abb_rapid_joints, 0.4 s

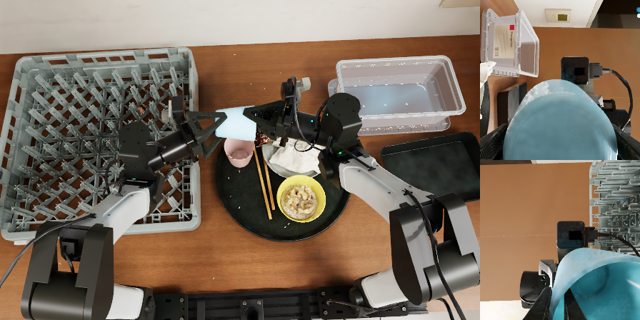R joints 14 95 48 44 -57 89, 373 -10 252, 33 94 -2, -3 -1 -100, 9. L joints -9 92 37 51 54 -87, 366 50 222, 44 -90 -3, 3 -2 100, 62. Camera 24 18 881, 37 0 -93, -5 -100 -1
T_ROB_R: MoveAbsJ [13.6,95.4,48.2,44.5,-57.1,89.4], vmax, fine, tool0;
T_ROB_R: g_MoveTo 9.0;
T_ROB_L: MoveAbsJ [-9.4,92.5,37.4,50.7,54.3,-86.8], vmax, fine, tool0;
T_ROB_L: g_MoveTo 62.4;

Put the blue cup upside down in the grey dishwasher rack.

T_ROB_R: MoveAbsJ [13.6,95.5,48.0,45.5,-57.1,89.7], vmax, fine, tool0;
T_ROB_R: g_MoveTo 20.9;
T_ROB_L: MoveAbsJ [-9.4,92.3,37.2,50.8,54.0,-87.0], vmax, fine, tool0;
T_ROB_L: g_MoveTo 21.1;
